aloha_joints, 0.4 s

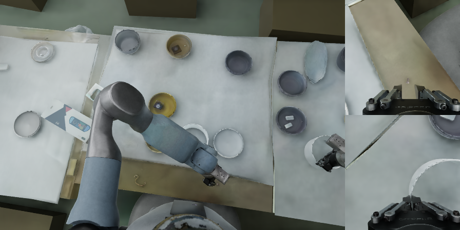R joints -27 0 -30 95 23 -37 -50, 311 -530 100, 0 0 -100, 78 -63 0, 4. L joints 151 87 -79 -105 -57 32 12, 194 -123 42, -19 -28 -94, -83 56 0, 24. Camera 142 13 1132, 30 8 -95, 11 -99 -5
[2.642, 1.512, -1.383, -1.836, -0.988, 0.551, 0.214, 0.23, -0.469, -0.007, -0.524, 1.665, 0.408, -0.650, -0.880, 0.04]

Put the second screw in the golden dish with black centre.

[2.684, 1.540, -1.363, -1.793, -0.978, 0.538, 0.196, 0.22, -0.446, 0.012, -0.502, 1.717, 0.342, -0.682, -0.931, 0.00]
